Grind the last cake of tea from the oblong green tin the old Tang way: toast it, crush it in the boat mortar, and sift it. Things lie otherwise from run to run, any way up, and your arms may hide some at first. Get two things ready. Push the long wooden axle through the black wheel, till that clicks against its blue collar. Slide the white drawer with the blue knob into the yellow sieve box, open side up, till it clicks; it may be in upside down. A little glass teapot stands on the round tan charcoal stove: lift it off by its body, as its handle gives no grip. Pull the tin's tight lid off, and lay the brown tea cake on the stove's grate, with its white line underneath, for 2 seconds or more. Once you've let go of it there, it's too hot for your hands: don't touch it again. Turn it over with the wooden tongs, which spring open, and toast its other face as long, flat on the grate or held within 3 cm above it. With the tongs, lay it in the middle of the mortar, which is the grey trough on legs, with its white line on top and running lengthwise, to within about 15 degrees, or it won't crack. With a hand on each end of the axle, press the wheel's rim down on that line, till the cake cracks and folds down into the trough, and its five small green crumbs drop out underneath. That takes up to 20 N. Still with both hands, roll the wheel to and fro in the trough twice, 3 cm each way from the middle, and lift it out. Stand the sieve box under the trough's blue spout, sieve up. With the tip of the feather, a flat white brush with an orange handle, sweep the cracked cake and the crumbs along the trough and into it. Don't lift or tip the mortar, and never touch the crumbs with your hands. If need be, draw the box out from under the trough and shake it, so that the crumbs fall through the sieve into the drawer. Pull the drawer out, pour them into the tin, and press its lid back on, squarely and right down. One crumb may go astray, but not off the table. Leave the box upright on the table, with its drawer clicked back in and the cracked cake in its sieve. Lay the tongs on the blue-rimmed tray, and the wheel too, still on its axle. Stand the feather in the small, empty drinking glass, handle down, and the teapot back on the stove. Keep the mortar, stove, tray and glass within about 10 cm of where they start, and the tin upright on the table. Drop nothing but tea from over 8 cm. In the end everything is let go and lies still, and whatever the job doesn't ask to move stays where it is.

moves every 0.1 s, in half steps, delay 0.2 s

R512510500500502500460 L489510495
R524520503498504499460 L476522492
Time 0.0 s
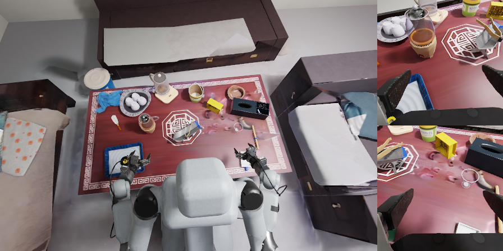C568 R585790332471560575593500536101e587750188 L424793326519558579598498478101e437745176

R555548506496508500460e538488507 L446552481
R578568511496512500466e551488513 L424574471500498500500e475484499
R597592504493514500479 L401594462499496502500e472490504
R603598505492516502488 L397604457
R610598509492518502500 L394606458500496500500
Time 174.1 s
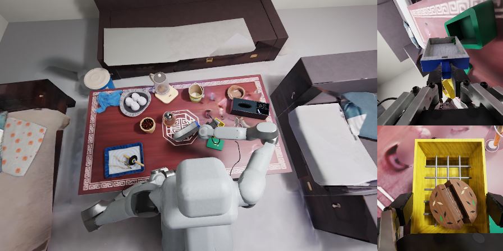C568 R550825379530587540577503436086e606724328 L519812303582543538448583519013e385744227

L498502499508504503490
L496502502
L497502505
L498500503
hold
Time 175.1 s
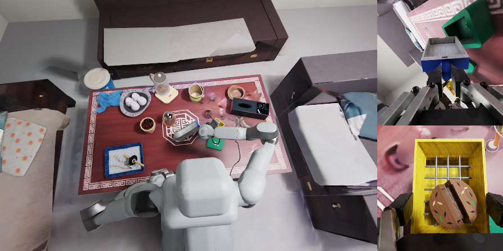C568 R550825379530587540577503436086e606724328 L519813301583542537447579530013e384743228

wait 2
L499492506488492497490
L498484511475486494490
L498482518461478483490
L499488525453472473490
L498506534453468466490
L496522537455468462490
L496532537454468460490
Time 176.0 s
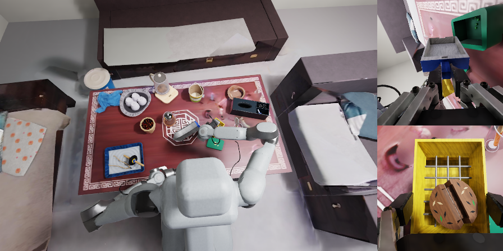C568 R550825379530587540577503436086e606724328 L519809307582541539457590495013e386744227

L496534537454468460490
L497534536455468458490
L495532535455468458490
L495532535454468460490
L497530536454468460490e551540471
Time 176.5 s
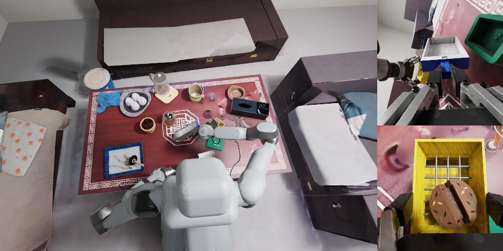C568 R550825379530587540577503436086e606724328 L518813317583528549500587451013e394754222

L498530534455468458490e556540471
L497530536455466458490
L495532535454468460490
L498530534454468460490
L497532536454468460490
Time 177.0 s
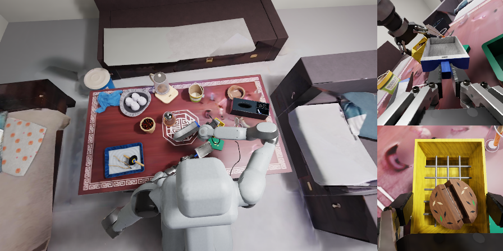C568 R550825379530587540577503436086e606724328 L516819328575520563546552428013e406763217

L499530532455468458490
L507524535466474467490
L515520536476482478490
L518508535489490488490
L519500531498496496490e531520507
